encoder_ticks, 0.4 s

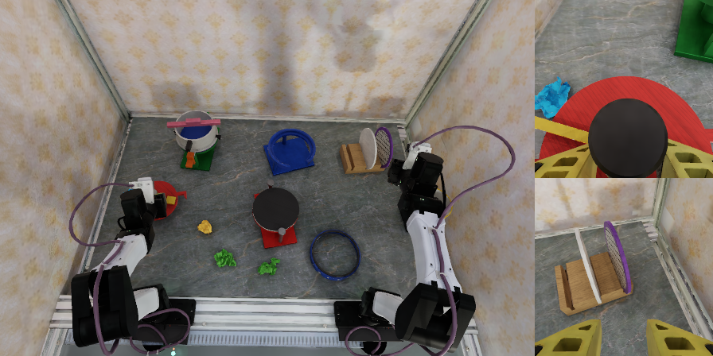R joints -14 72 55 -15 0 -1, 387 -397 231, 83 -20 -53, -23 -97 1, 23. L joints 16 72 23 12 1 4, 337 371 79, 78 15 -60, 18 -98 -1, 34. Camera -108 11 995, 50 -1 -87, 1 -100 2
1891,2867,2676,1882,2050,2042,23,2229,2862,2312,2184,2058,2092,34

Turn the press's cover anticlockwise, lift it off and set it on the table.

1891,2867,2676,1882,2050,2042,24,2234,2961,2271,2286,2053,2085,15
